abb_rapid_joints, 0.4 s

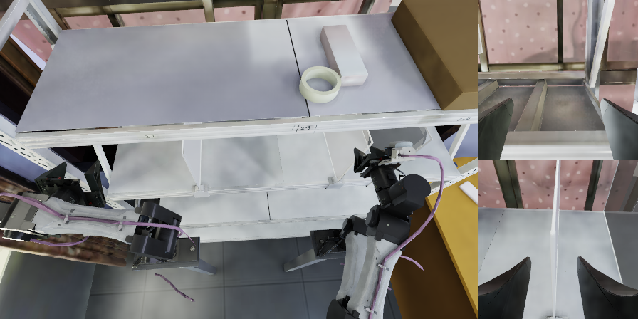R joints -27 12 26 -14 -29 -1, 222 -334 253, 100 3 0, 3 -100 2, 45. L joints 81 65 72 -82 55 -107, 187 475 311, 84 2 -55, -1 100 1, 87. Camera -120 50 884, 47 -1 -88, -5 -100 -2
T_ROB_R: MoveAbsJ [-27.4,11.8,25.8,-14.0,-29.0,-1.4], vmax, fine, tool0;
T_ROB_R: g_MoveTo 45.4;
T_ROB_L: MoveAbsJ [80.6,64.7,71.9,-81.8,55.3,-107.3], vmax, fine, tool0;
T_ROB_L: g_MoveTo 87.0;

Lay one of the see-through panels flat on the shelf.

T_ROB_R: MoveAbsJ [-23.8,9.4,21.4,-7.7,-23.5,1.7], vmax, fine, tool0;
T_ROB_R: g_MoveTo 44.6;
